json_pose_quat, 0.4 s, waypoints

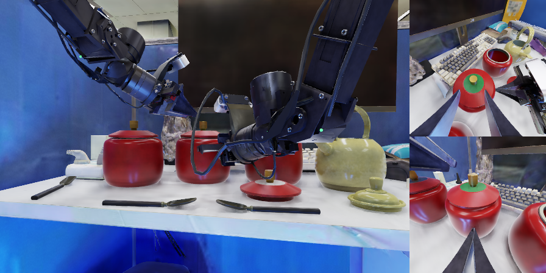R 511 -33 64, 85 46 -25, 48 -88 0, 0. L 553 40 150, 48 -75 -45, -84 -54 0, 44. Camera -37 -8 116, 100 1 -3, 1 -100 1
{"right": {"position": [0.511, -0.033, 0.064], "rotation": [0.150, -0.768, -0.195, -0.592], "gripper": 0.000}, "left": {"position": [0.553, 0.040, 0.150], "rotation": [0.251, 0.748, -0.408, 0.460], "gripper": 0.044}}

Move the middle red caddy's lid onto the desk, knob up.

{"right": {"position": [0.511, -0.033, 0.061], "rotation": [0.149, -0.769, -0.194, -0.590]}, "left": {"position": [0.576, 0.004, 0.125], "rotation": [0.251, 0.751, -0.407, 0.456]}}
